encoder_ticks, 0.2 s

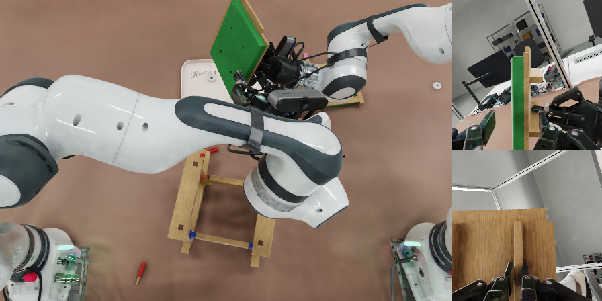R joints -13 45 45 -122 111 101 -63, 440 -1 287, 4 91 41, -29 41 -87, 10. L joints -48 39 -48 -92 94 63 -97, 340 -34 361, 91 37 -17, 26 -84 -47, 54. Camera -82 7 1034, 35 2 -94, -1 -100 -2
1906,2558,2555,665,3312,3196,1331,10,1499,2487,1505,1000,3123,2768,940,54

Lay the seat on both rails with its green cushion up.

1906,2558,2555,665,3312,3196,1331,0,1519,2474,1505,972,3132,2795,933,54
